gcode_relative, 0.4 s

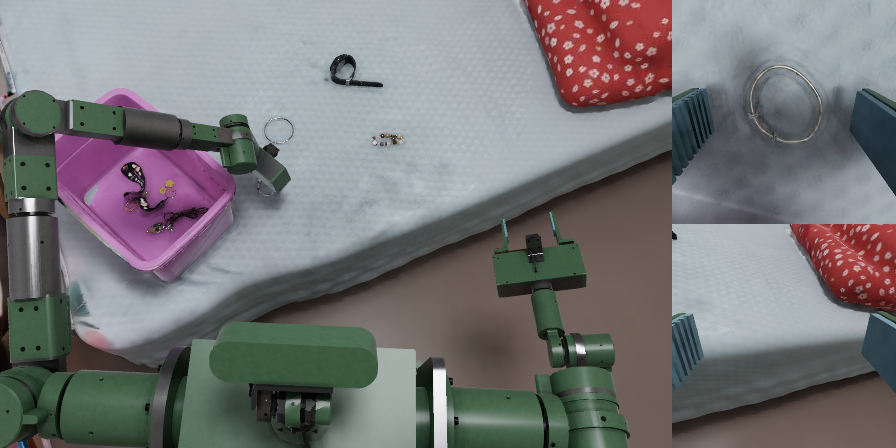R 396 -409 158, 94 -2 -33, 9 -95 31, 86. L 528 133 35, 11 -10 -99, -62 -78 1, 75. Camera -42 -31 1237, 36 0 -93, 4 -100 2

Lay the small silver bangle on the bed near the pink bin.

T2 G91 G1 X-1.3 Y-0.5 Z-14.5 A0.0 B0.0 C0.0 S73.2
